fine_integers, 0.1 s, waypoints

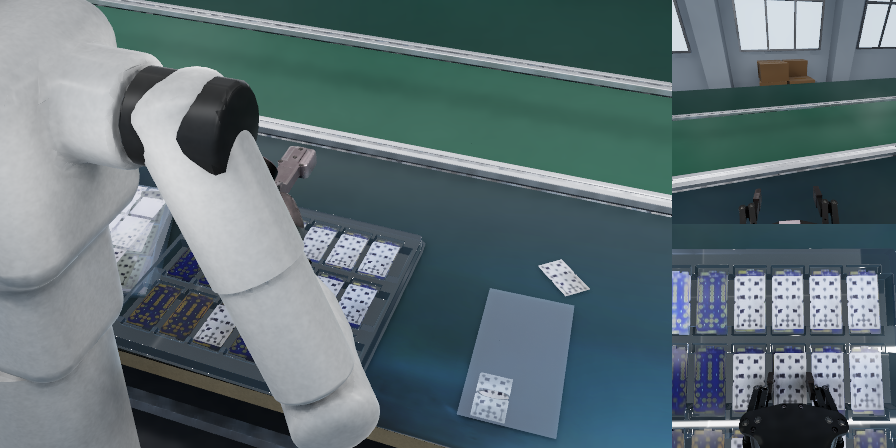R 335 -156 32, 44 0 -90, -1 -100 0, 43. L 565 237 174, 95 -13 -30, -13 -99 1, 71. Camera -499 -550 830, 74 28 -60, 36 -93 0
33522,-15570,3163,30584,-191,7089,4266,56456,23717,17402,24593,-1585,18114,7055

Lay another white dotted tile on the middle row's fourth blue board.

33474,-15388,3202,30631,-334,7104,3868,56456,23717,17402,24593,-1585,18115,7060
